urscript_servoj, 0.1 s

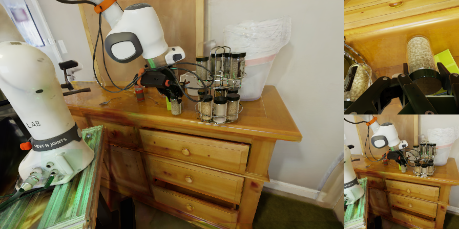R joints 32 -13 -25 -164 27 170 -55, 427 57 68, 30 21 -93, -58 82 0, 44. Camera 246 -497 300, 25 85 -46, 94 -33 -10
servoj([0.5502, -0.2347, -0.4383, -2.8649, 0.4741, 2.9705, -0.9522])
rq_move(128)

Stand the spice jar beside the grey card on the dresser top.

servoj([0.5531, -0.2347, -0.4407, -2.8653, 0.4780, 2.9725, -0.9560])
rq_move(244)
